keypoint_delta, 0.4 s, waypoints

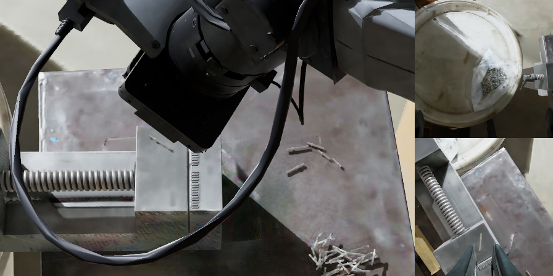R -31 564 332, -39 90 21, 49 0 87, 15. L -348 397 276, 2 87 49, 100 -1 -2, 98. Camera 707, 1 88 47, 100 -1 0

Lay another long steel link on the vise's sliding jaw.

R568525536504501440473502458 L500500500
